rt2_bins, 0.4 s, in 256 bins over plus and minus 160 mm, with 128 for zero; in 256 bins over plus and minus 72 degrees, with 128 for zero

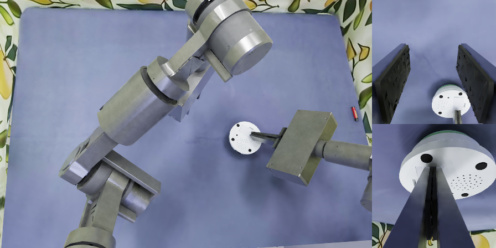R 436 -4 51, 38 46 -80, -78 63 -1, 0. L 511 174 146, -4 -4 -100, 78 -62 -1, 37. Camera 293 271 757, 26 -13 -96, -11 -99 10

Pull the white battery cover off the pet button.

0 129 128 129 128 128 128 255 116 95 116 128 128 128 157
